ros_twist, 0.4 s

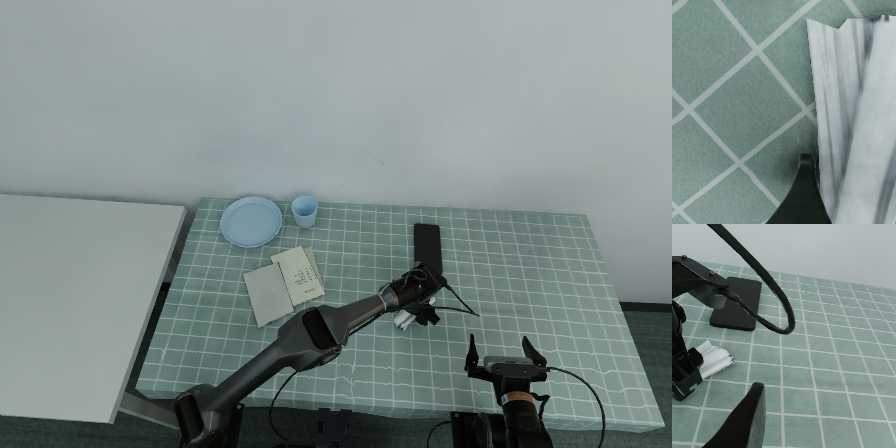R 168 -313 160, 95 -10 -31, -5 -99 16, 100. L 291 -164 13, 12 -10 -99, -67 -74 0, 51. Camera -86 45 964, 56 0 -83, 4 -100 3

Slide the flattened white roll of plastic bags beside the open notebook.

right_twist: {linear: {x: 0.000, y: 0.000, z: 0.000}, angular: {x: 0.00, y: 0.00, z: 0.00}}
right_gripper: {position: 0.100}
left_twist: {linear: {x: 0.000, y: 0.000, z: 0.000}, angular: {x: 0.00, y: 0.00, z: 0.00}}
left_gripper: {position: 0.043}
